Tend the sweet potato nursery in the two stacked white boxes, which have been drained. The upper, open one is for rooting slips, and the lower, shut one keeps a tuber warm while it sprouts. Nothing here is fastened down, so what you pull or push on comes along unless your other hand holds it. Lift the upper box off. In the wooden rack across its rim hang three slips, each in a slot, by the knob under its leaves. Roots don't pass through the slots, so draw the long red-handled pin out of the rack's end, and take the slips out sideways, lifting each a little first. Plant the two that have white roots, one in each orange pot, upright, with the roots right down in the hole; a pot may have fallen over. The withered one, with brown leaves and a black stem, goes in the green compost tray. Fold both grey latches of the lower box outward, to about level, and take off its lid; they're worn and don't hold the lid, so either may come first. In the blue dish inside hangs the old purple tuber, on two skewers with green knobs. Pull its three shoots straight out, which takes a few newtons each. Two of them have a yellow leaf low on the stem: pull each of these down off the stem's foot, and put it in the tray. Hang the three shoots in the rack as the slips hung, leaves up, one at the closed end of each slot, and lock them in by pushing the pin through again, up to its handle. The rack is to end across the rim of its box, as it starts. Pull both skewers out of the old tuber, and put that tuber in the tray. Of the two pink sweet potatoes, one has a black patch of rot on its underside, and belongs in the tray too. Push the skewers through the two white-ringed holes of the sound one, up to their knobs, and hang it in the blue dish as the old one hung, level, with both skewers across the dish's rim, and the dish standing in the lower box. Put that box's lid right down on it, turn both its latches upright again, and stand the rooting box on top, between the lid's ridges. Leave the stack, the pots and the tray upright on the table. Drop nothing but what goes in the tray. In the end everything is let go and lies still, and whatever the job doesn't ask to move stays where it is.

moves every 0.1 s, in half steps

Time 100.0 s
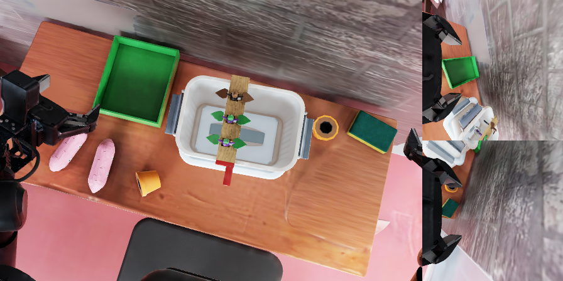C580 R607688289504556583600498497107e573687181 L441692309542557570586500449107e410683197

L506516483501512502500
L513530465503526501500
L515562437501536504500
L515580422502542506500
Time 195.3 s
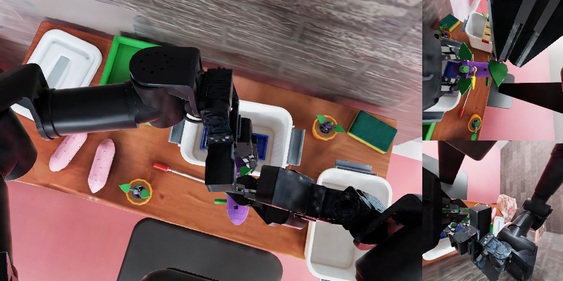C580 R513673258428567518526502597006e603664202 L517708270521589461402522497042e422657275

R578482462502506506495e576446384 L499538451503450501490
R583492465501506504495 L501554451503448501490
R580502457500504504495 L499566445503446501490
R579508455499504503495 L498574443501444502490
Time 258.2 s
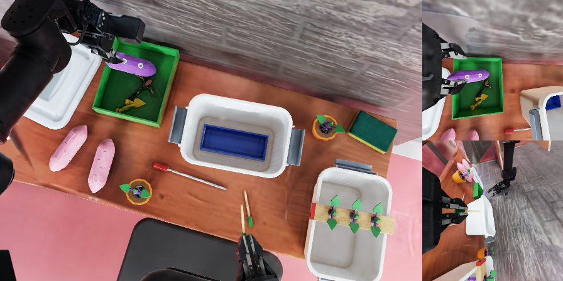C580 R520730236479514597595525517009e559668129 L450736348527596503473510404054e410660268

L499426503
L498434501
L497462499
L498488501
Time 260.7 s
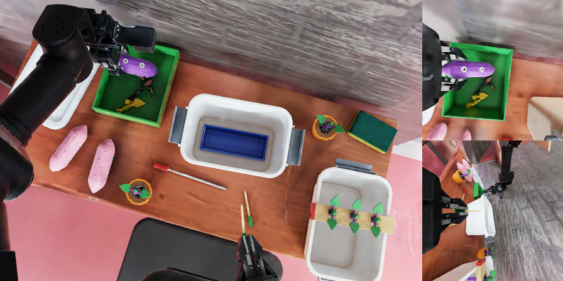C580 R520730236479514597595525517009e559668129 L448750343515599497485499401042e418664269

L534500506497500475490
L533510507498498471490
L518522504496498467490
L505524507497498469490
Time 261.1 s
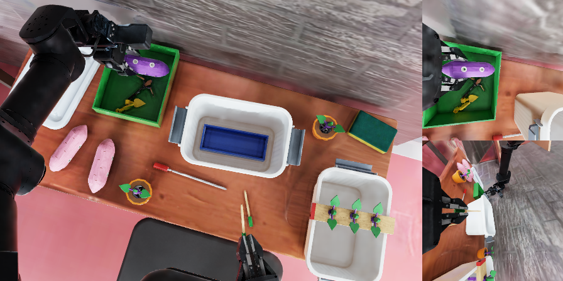C580 R520730236479514597595525517009e559668129 L454754343536593494484500401042e423663271

L496516506497496480490
L500500506499496492490
L502496506
L501496504
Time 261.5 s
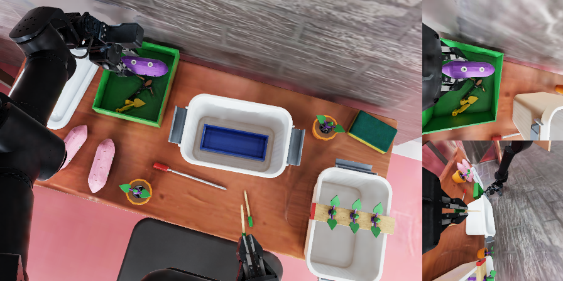C580 R520730236479514597595525517009e559668129 L453755344541591494486500401042e431659276

L503498503
L503498503
L503498503
L501498504
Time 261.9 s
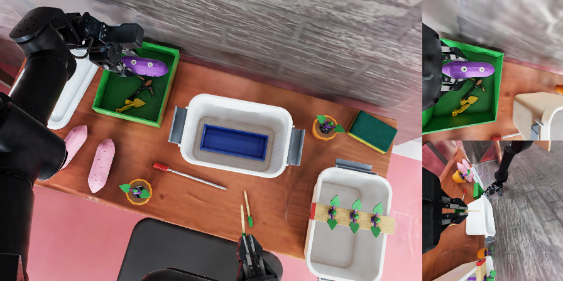C580 R520730236479514597595525517009e559668129 L453755344541591494486500401042e432659276

L503498503
L503496503
L503496503
L501498504
hold
L503498503
L503498503
L501498504
L501498504
L501498502
L501496502
L501496504
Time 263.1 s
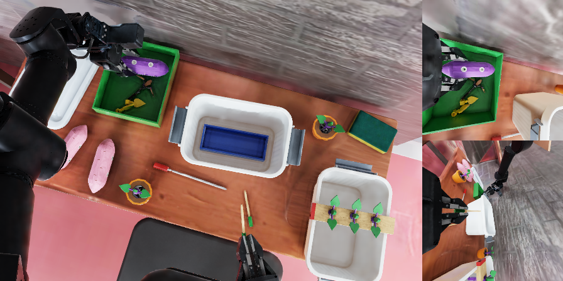C580 R520730236479514597595525517009e559668129 L454755344541591494486500401042e432659276

L501498504
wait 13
L500500500500500500514
L500500500500500500513
L500500500500500500511
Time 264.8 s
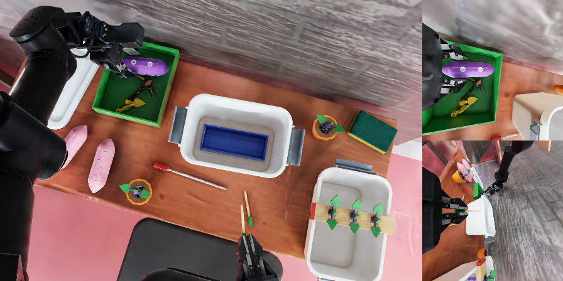C580 R520730236479514597595525517009e559668129 L454755344541591494486500401052e432659276

hold
hold
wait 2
L500478500
L500456500
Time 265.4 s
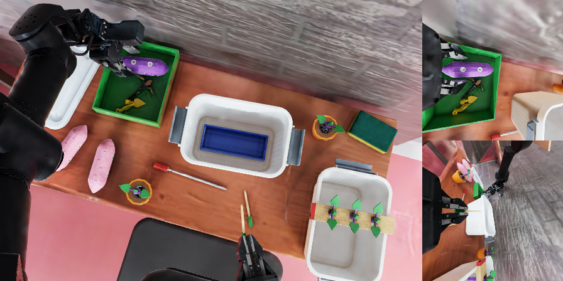C580 R520730236479514597595525517009e559668129 L454753344541591493485499401053e430660276

L499426498e383524446
L500408487e396510451
L493432458504498492500
L485470427507492485500
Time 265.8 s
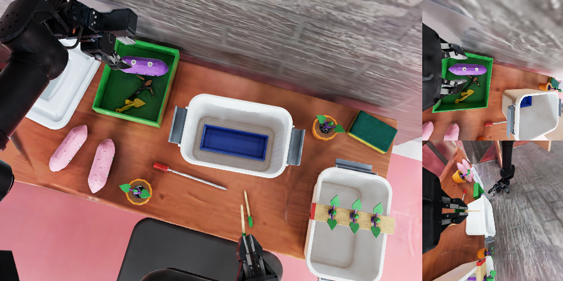C580 R520730236479514597595525517009e559668129 L454737341545589498489503401053e406663263

L465508385502470489500
L461518369499452492500
L461520357498448494500
L461520357498448494500
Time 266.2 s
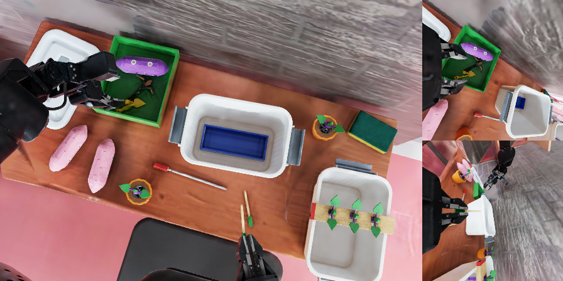C580 R520730236479514597595525517009e559668129 L448738319549585517523506403053e387663237

L460518359497446493500
L458518360497444493500
L461516367497442493500e511516319
L461516374497440493500e539518314
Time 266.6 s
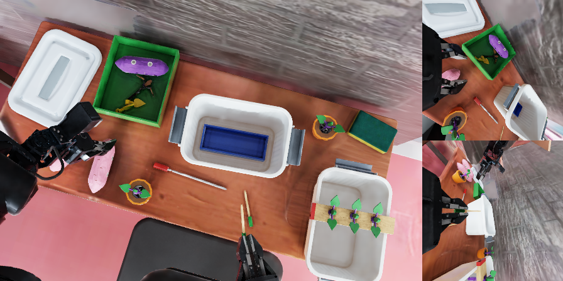C580 R520730236479514597595525517009e559668129 L441741294543582537560504420053e384664205

L463512386498436494500
L465510391498436494500
L471508400498436494500
L470508402499436496500
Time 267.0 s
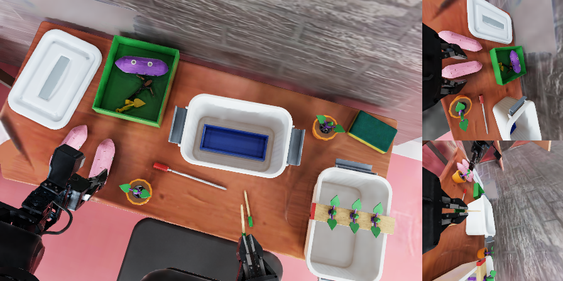C580 R520730236479514597595525517009e559668129 L434742275525581553589502455053e398664175

L479506422499450496500
L484506440497464497500
L489502472499482498500e504478477
L496500489e480484499
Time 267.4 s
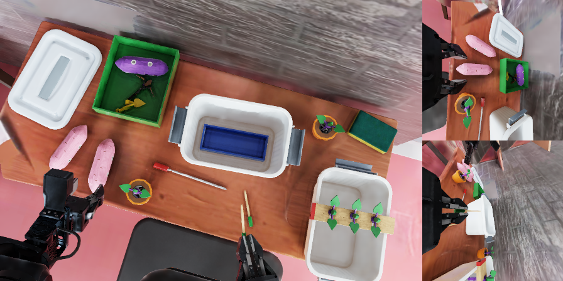C580 R520730236479514597595525517009e559668129 L432743266514580558597500476053e409660162

L496502495
L500504496
L499502496
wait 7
L501528504
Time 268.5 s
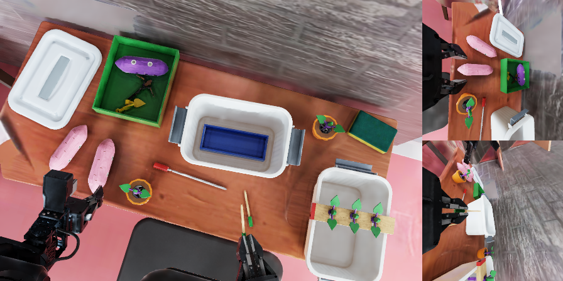C580 R520730236479514597595525517009e559668129 L431744265514581557597500476053e407660163

L504554509498502501500
L509562512e478524538
L509552518e472522540
L508546516
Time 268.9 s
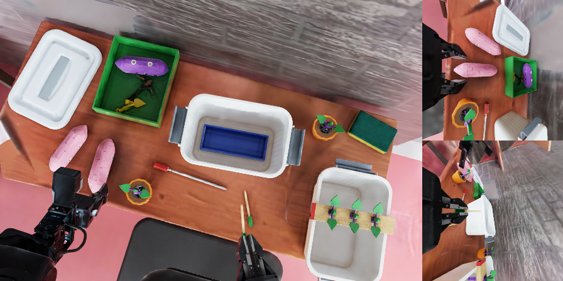C580 R520730236479514597595525517009e559668129 L432755267514581556597500475053e404664169

L509544518
L508526514502500499460
L505508507502500499460e492504512
L504500500500500500460e489498506
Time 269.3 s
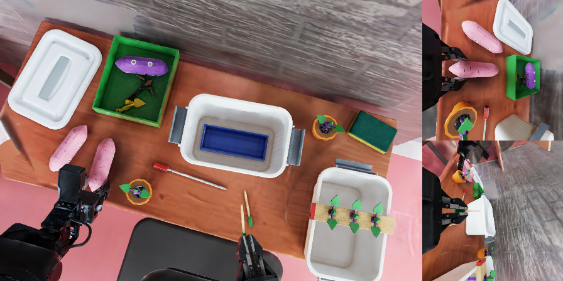C580 R520730236479514597595525517009e559668129 L432759270514581557597500475042e404667172

L502500499498502501460
L504502499500502500460
L502502499500500500460
L502468499
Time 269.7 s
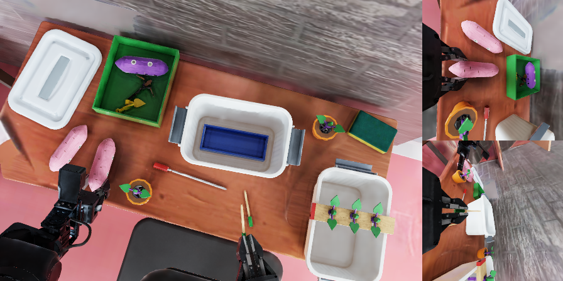C580 R520730236479514597595525517009e559668129 L433758269515581556597500475042e403666172

L502434499
L501420504
L499428503
L498458501e480480497
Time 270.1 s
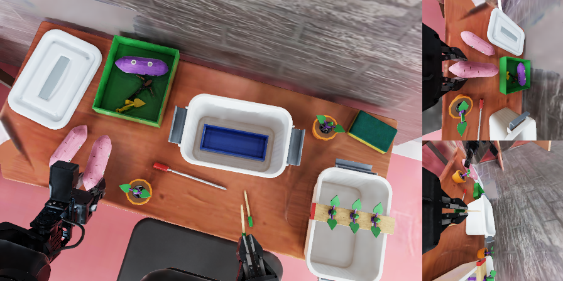C580 R520730236479514597595525517009e559668129 L433745269515581556597500475042e401662169

L498484501e484488504
hold
hold
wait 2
L514488510500506487490
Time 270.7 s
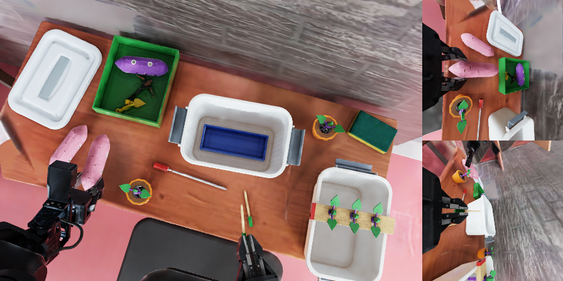C580 R520730236479514597595525517009e559668129 L433744269514581556597500475042e399661170

L526476518498512473490
L536446533498518460490
L548426542496522450490
L555408550497522448490
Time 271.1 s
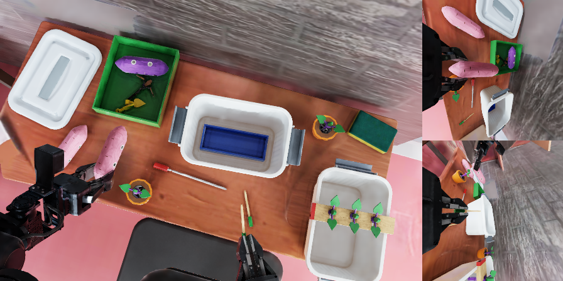C580 R520730236479514597595525517009e559668129 L443734273545574549588471463042e394660175

L557402549497522448490
L561404548499522447490
L563410547499522447490
L549446535497516458490
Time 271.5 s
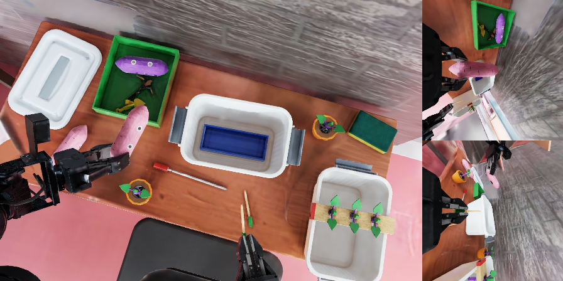C580 R520730236479514597595525517009e559668129 L458714281580547536559436451042e390665187

L535480525498512471490
L519498510499506485490
L507498506
hold
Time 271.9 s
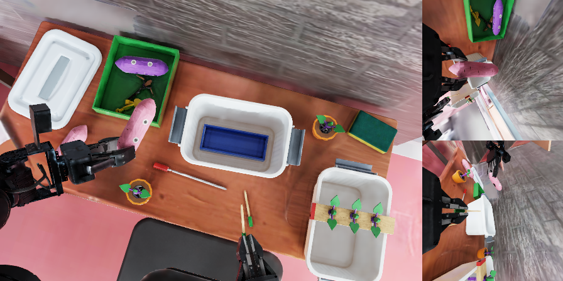C580 R520730236479514597595525517009e559668129 L461712283586540532552431449042e389667193

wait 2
L496506512507510506490
L492516524513522512490
L485528544523536521490
L480536555528544528490
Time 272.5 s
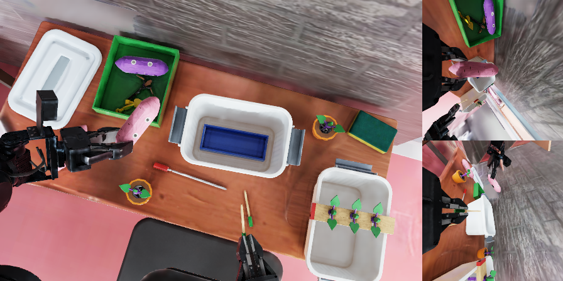C580 R520730236479514597595525517009e559668129 L459717289586547521547444432042e385666204

L476542567530546529490
L474546572530546529490
L469552578528546530490
L468552580528546530490
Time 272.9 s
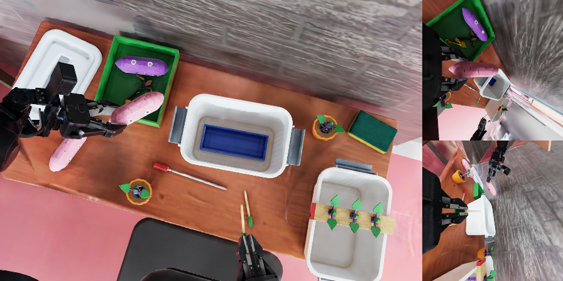C580 R520730236479514597595525517009e559668129 L453727303578562505529470409042e382662227

L468552585530546529490
L470550584530546529490
L468552587530544527490
L470552586530544527490
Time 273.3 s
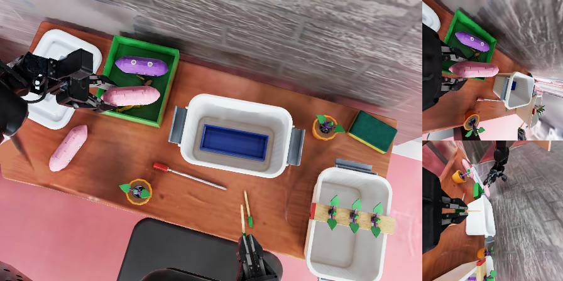C580 R520730236479514597595525517009e559668129 L445739319563577495499495400042e389664243

L481556558517526517490
L494556534507510506490
L497564510
L501564504
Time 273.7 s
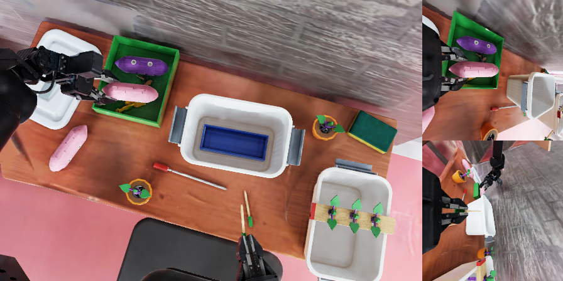C580 R520730236479514597595525517009e559668129 L443751324558581494490500400042e399667252

L501540502
L503512501
L500498504
hold
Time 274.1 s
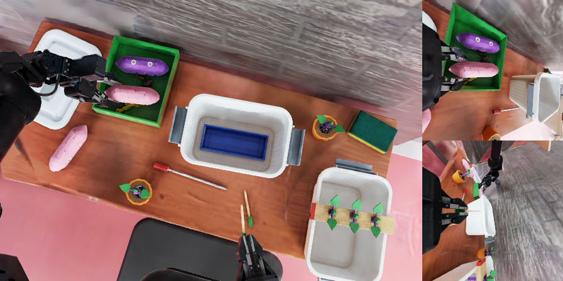C580 R520730236479514597595525517009e559668129 L444754324558581494490500400042e402669253

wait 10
L500500500500500500514
L500500500500500500513
L502500499500500500511
hold
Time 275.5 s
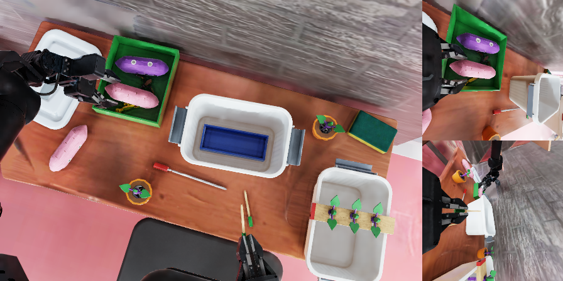C580 R520730236479514597595525517009e559668129 L444754325558581494490500400053e402669253

hold
hold
hold
L497480499
L496458500
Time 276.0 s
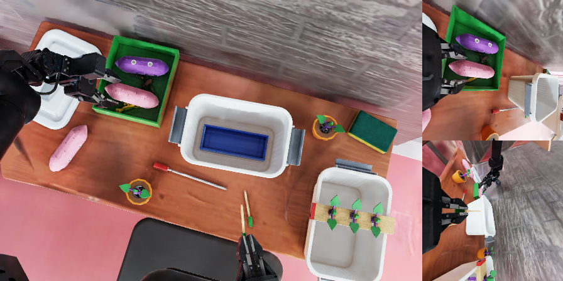C580 R520730236479514597595525517009e559668129 L444753325558581494491500400053e401668253

L492430501
L493416498
L485438506501482502500
L478468510500464504500
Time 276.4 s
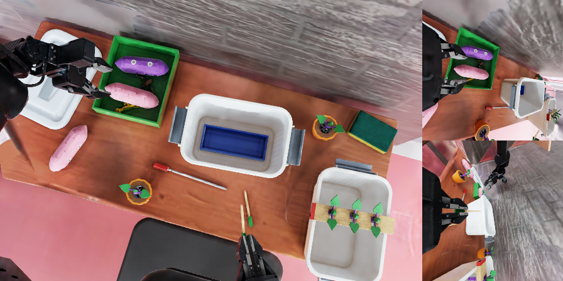C580 R520730236479514597595525517009e559668129 L442738327558581501501500400053e391663247

L465492486498452505500
L455498466498446505500
L437504430494446507500
L431500408496446506500
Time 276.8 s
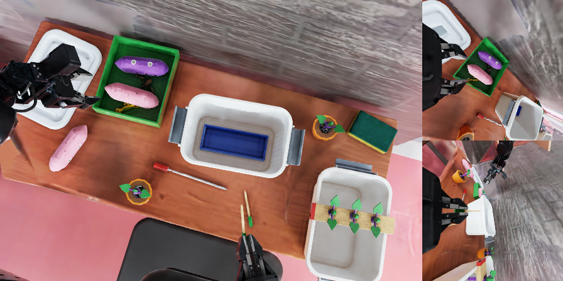C580 R520730236479514597595525517009e559668129 L432736320551583522540500408053e382660232

L424500394496448506500
L423502386494448507500e484498356
L424510383493452505500e506510352
L432514387496458501500
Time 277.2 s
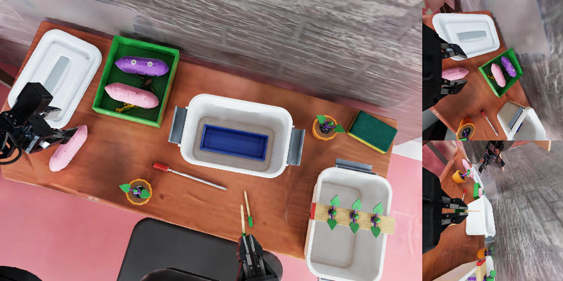C580 R520730236479514597595525517009e559668129 L419736302539585535567500426053e378659209

L434526388497466503500
L440534386497472503500
L457530407496480501500
L468524431496486501500
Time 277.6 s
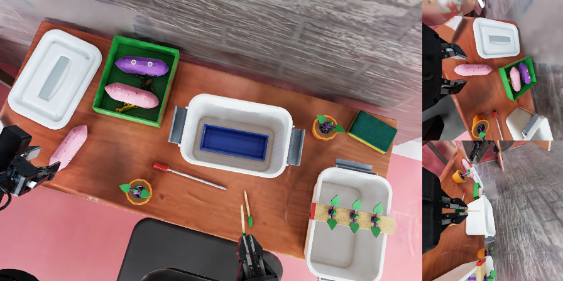C580 R520730236479514597595525517009e559668129 L407742281529586541581500442053e383656186

L484510470500494500500
L495504487
hold
hold
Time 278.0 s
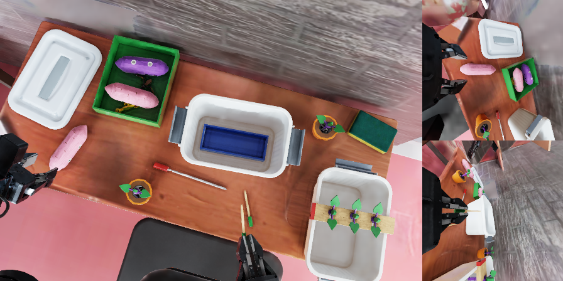C580 R520730236479514597595525517009e559668129 L406743278529586542582500443053e384655182

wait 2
L503528503
L505556509
L512564510
L512554515
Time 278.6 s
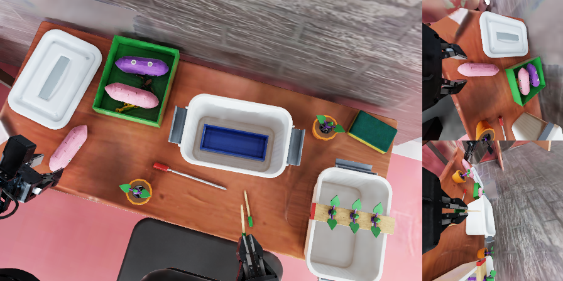C580 R520730236479514597595525517009e559668129 L407752279528586542582500443053e386659186

L513548517
L513544517
L511526511500502500460
L507508506500502500460
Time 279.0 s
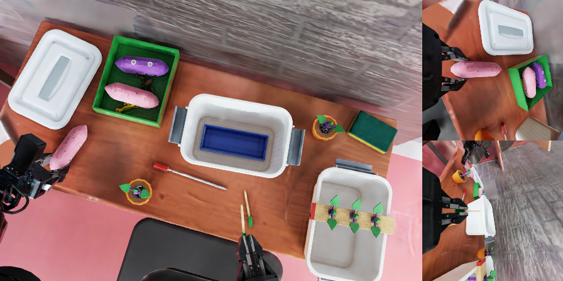C580 R520730236479514597595525517009e559668129 L408759281529586541582500443042e387663189

L503500503500500500460
L503500501500500500460
L501500502500500500460
L503500501500500500460
L503466501
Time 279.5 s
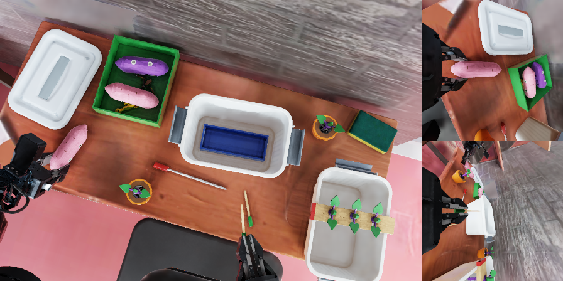C580 R520730236479514597595525517009e559668129 L408759281529586541582500443042e387664190

L503434501
L500420506
L499426503
L499458503
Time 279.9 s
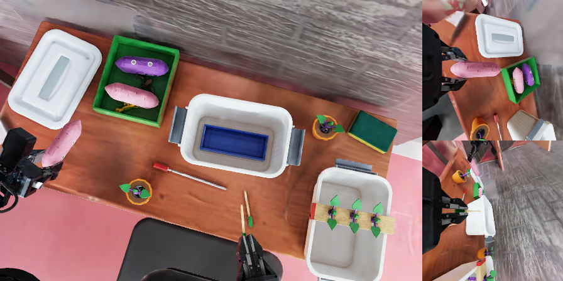C580 R520730236479514597595525517009e559668129 L408745281529586541582500443042e385658186

L499486503
hold
hold
R491476505501494497492 L530490500509510496490
R483454513500488496492 L557482498519518493490
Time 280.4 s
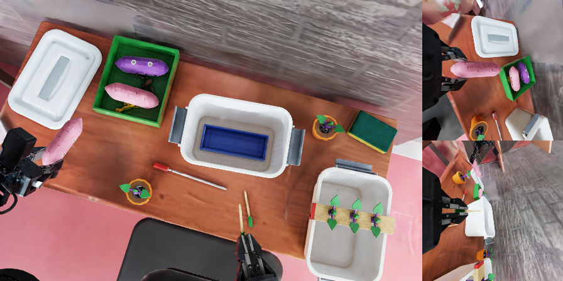C580 R519727237476515596595524520009e560667129 L411743282531584545580502440042e384657185

R474440522502482495492 L593474491526524490490
R467440527502480495492 L613468487532528488490
R464456530502482495492 L627464486531528486490
R463474531502482495492 L625466485527524488490
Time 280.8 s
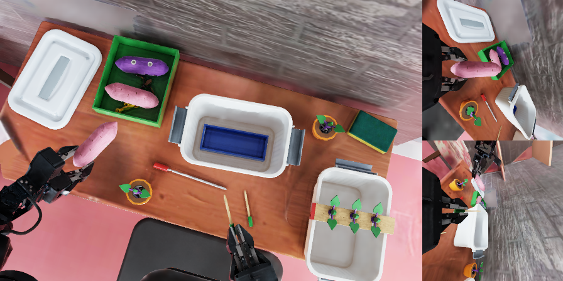C580 R512719242465516592593520532009e565666129 L433736281546570555568512427042e386656180

R463490533502484495492 L628464488526524488490
R465494537504484494492 L628462488526524488490
R464500535502486495492 L628460493527524488490e518526504
R465502537502486495492 L628460493527524488490e521532509
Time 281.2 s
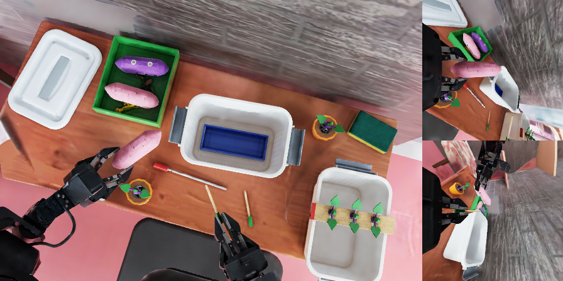C580 R506719247456517588590516541009e566670133 L454729280558558557557522421042e388658179

R463506537502486495492 L628458494525520486490
R465510537502488495492 L628458494525520486490
R465524537502488495492 L604464497520516490490
R462534536502490495492 L574474498514512492490
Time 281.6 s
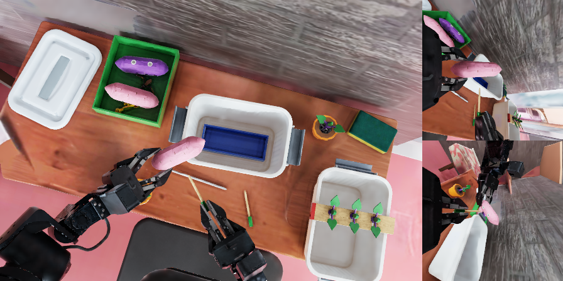C580 R498723254448518583585512551009e564676140 L479722278570543557547532418042e392665183

R479522525501494497492e478522526 L539484500507506495490
R492504512 L515494501
R501500504 L504498500
L504498500
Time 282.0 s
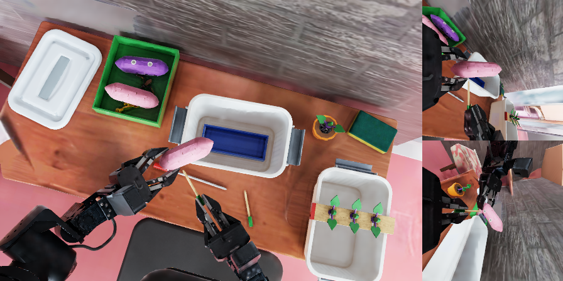C580 R496725257446518582584512552009e561678143 L482721278572541556546533418042e393667184

L503498501
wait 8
R501484502496502500492
R503470503491504499492
R503470503
R502488499
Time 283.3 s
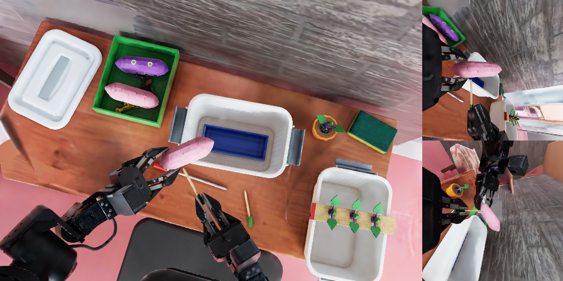C580 R496721257448521583585513550009e561677141 L482720278572541556546533418042e393667184

hold
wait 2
R500496500499502498492
R498492501497504499492
R494490507
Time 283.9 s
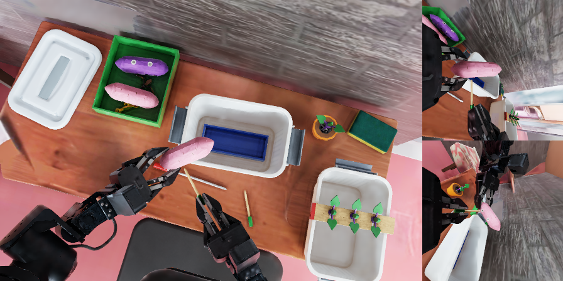C580 R496721257449523583586513549009e561677140 L482720278572541556546533418042e393667184

R493492511
R492492514
R492492514
R492490514
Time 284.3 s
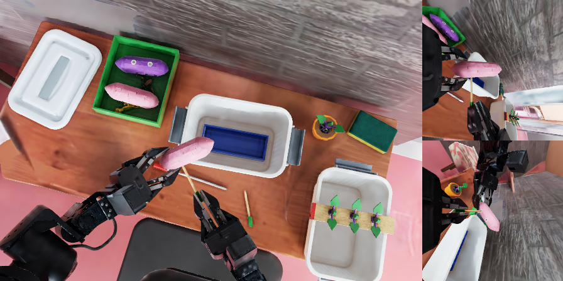C580 R495720259450523583586514549009e560678141 L482720278572541556546533418042e393667184

R493492515
R495492510
R498494505
R499496503
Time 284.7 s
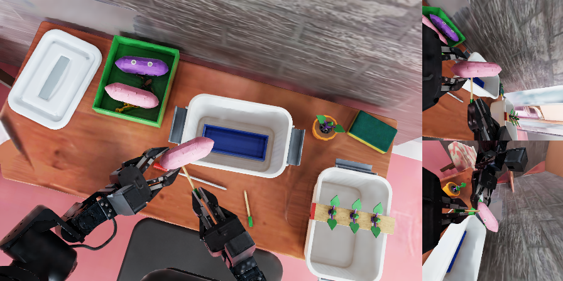C580 R495719260449523583586514549009e559678142 L482720278572540556546533418042e393667184

R499498503
R499498503
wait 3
R496496506
R495496510
R494496513
R494494513
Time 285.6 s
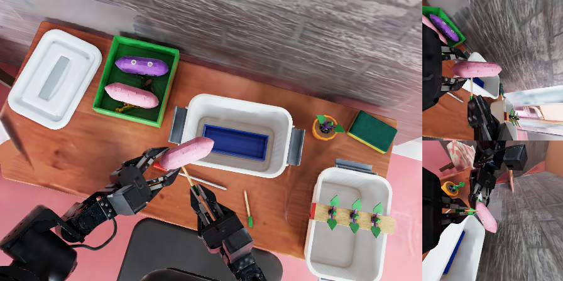C580 R494719262449523583586514549009e558679143 L482720278572540556546533418042e393667184

R494494513
R494496513e510508515
R494496513e511508517
R494494513
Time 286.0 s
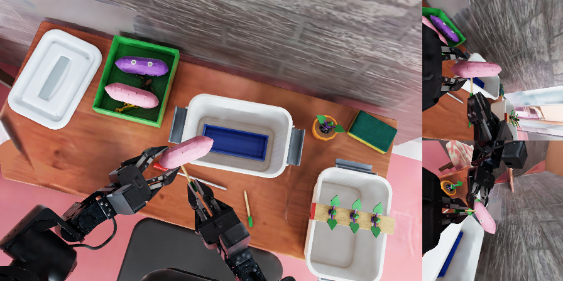C580 R492718264449523583586513549009e559681146 L482720279572540557547533418042e393667184

R496492512503498501492 L503500497
R494486513505500502492 L505500496
R495484515505500502492 L504500494
R493484515 L504502494
